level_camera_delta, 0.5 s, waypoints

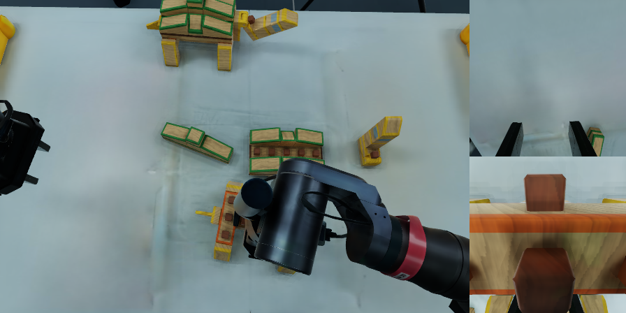R 53 584 37, -9 100 0, -18 -1 -98, 31. L -330 471 130, 0 100 0, 18 0 98, 47. Camera 623, 1 96 29, 100 -1 0

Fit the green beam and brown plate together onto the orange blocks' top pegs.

R501505500500500500516 L508499504499501498501
